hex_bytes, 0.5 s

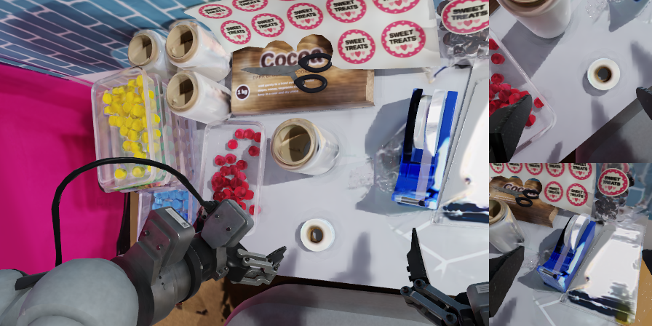R 12 458 -17, -21 62 76, 97 3 24, 100. L -250 549 -40, 12 98 18, 78 2 -63, 87. Camera 701, -45 89 9, 89 45 0

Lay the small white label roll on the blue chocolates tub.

7F680B7FE8007FA7F800F80D9BB9FE78464990F25C
